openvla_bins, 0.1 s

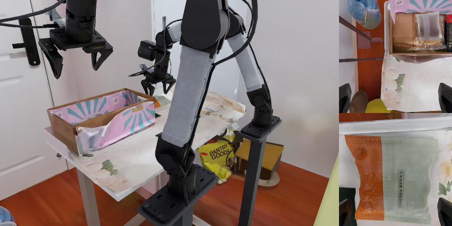R -54 -83 1033, -15 82 55, 70 -30 65, 98. L -226 -108 573, -31 71 63, 67 -30 67, 98. Camera 401, -1 -92 -40

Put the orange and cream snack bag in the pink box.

128 129 129 128 128 128 254 128 128 128 128 128 128 255
